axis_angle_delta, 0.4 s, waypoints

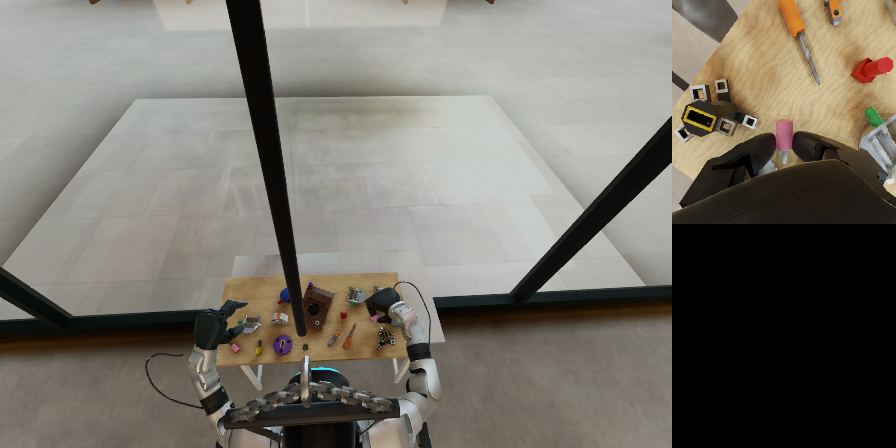R 339 -183 117, -18 23 -96, 78 62 1, 13, tips -25 69 123, -25 90 121, -58 39 53. L 296 212 257, 57 -65 -50, 49 -22 84, 65, tips 17 40 127, 19 114 127, 46 35 50. Camera -75 -17 1056, 66 -4 -75, -5 -100 1

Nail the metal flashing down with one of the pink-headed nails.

right position: 2.3 7.6 8.8; rotation: 0.90 0.26 -0.36 22.4; gripper: 0.0; index: 0.0 0.0 0.0
left position: 3.1 -11.0 3.2; rotation: 0.29 0.04 -0.96 17.8; gripper: 3.4; thumb: -0.2 1.4 -0.1; index: -0.3 -1.2 -0.1
